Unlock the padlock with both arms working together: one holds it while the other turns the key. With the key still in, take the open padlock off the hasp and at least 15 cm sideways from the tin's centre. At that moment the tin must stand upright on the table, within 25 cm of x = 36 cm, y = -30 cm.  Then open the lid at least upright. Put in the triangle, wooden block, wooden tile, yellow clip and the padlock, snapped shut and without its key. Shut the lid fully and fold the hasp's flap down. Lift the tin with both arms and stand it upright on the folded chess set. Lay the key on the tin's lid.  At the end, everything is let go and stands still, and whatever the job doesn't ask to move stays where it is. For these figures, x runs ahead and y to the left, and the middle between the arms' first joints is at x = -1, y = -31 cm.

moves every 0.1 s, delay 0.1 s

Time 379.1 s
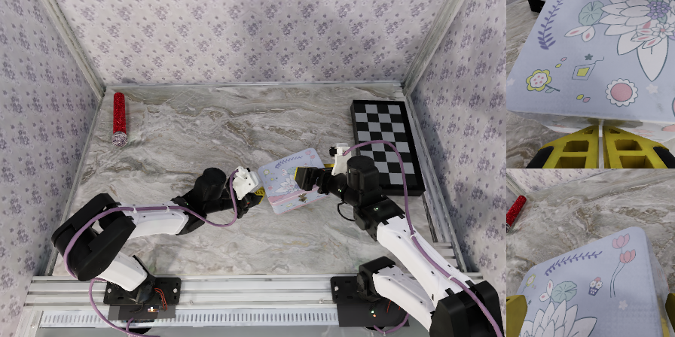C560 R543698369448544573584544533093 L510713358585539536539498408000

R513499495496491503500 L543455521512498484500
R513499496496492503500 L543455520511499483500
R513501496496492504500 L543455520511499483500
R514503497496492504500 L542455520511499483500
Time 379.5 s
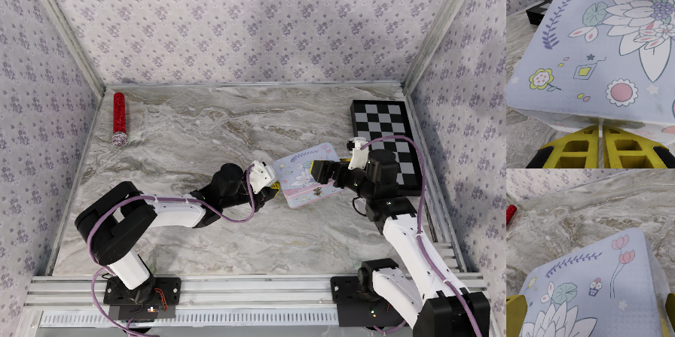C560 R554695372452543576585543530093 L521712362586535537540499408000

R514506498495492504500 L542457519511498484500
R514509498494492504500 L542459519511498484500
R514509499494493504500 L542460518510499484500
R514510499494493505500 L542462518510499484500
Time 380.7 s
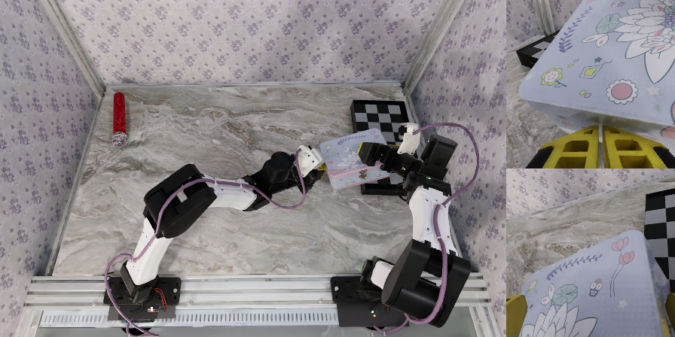C560 R588693383463543582590540519093 L554710377588522543543501410000

R514513500494496509500 L540474511507500487500
R514513500494497509500 L540478510506500488500
R514514500493497510500 L539482508506500489500
R513513502494497509500 L538484507505500490500
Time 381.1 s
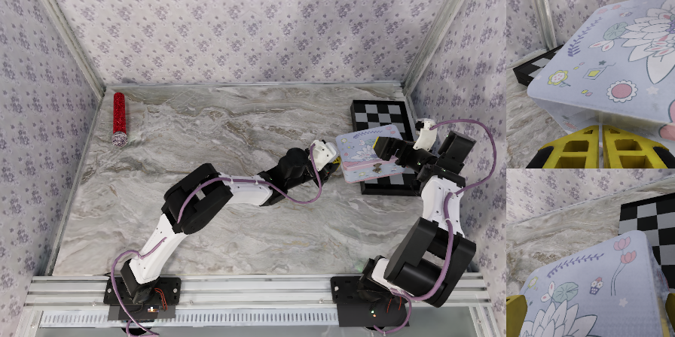C560 R600692386468543584591540514093 L565709383588516545545502411000

R512512502494496509500 L537486506505500491500
R510514501494496509500 L534489505504501492500
R507516500494496509500 L530492503504501492500
R501518498494496510500 L524494500503501493500
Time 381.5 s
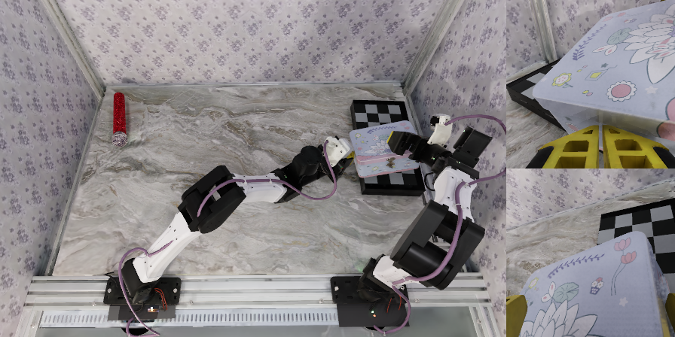C560 R609692389471543585591539511093 L574709387588510547547502412000

R498519497494496510500 L520495498503501494500
R496518497495496510500 L518494496502501495500
R496517497495496509500 L517492495503502494500
R494516497496496509500 L516491494503502494500
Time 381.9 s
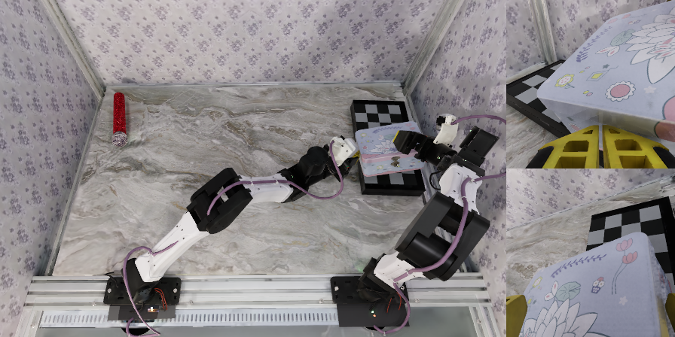C560 R614694390472544585591540509093 L579711389587508548548503412000

R494515498496496508500 L515491494503502494500
R494515498496496508500 L515491493503502494500
R495515499497496508500 L516490492503503494500
R494515499497496508500 L515490491503503494500
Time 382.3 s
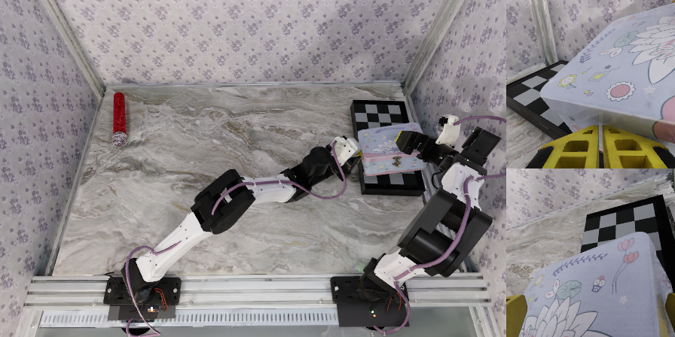C560 R616695391473545585591541507093 L581712391587507549549503413000

R492514498497496508500 L513489490503503494500
R490512498498495507500 L511488489503503495500
R489510498498495507500 L510487489503504495500
R489510498498495507500 L510486489503504494500
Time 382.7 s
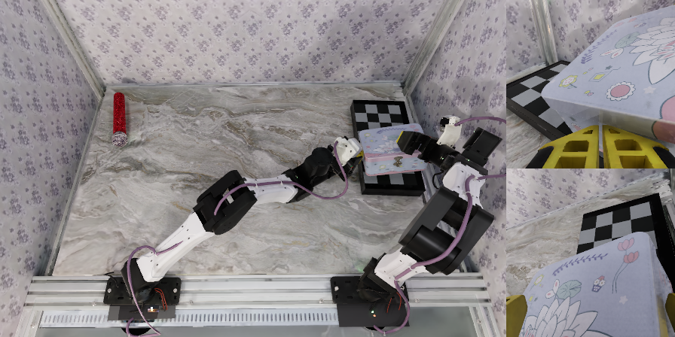C560 R618696391473545585591541507093 L582713391586507550550503413000

R489510498498495507500 L510487488503504494500
R488510498498495507500 L510487488503504495500
R489510498498495507500 L510486488503504495500
R489510497498496507500 L510487489503504494500
R489508497498496507500 L510486488503504494500
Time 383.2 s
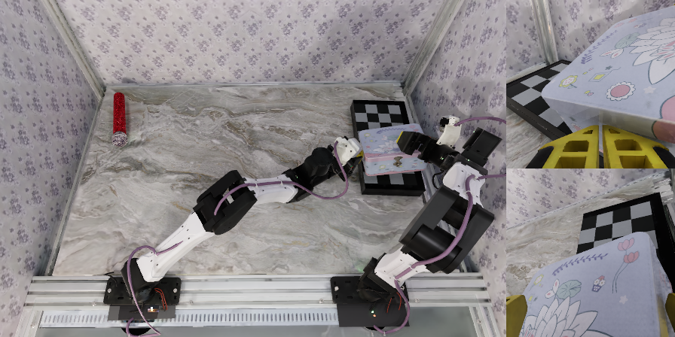C560 R618697391473545585591541507093 L582713391586507550550503413000

R489508497498496507500 L510486488503504494500
R489508497498496507500 L510486488503504494500
R489508497498496507500 L510486488503504494500
R489508497498496507500 L510486488503504494500
R488508497498496507500 L509486489503504494500
R488508497498496506500 L508486489503504495500
R487508497498496506500 L508486489503504495500
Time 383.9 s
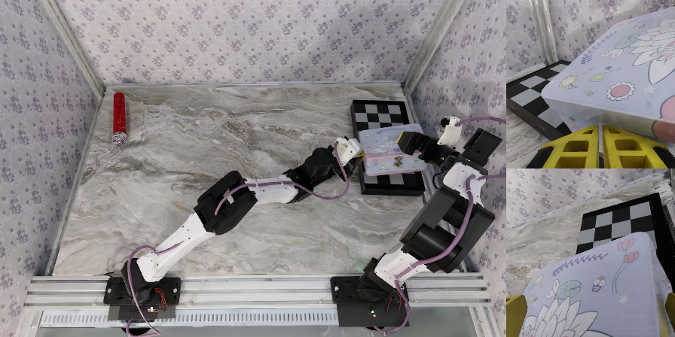C560 R618697391473545585591542507093 L582713391586507550550503413000

R487508497498496506500 L508486489503504495500
R487512497497496506500 L508487489503504495500
R487517496497496507500 L508489490502504495500
R487522496496496507500 L508492490502504495500
R486527495496496507500 L508495491502504496500
R486531493495497508500 L507499491502504496500
R485533492494497508500 L507502491502504497500
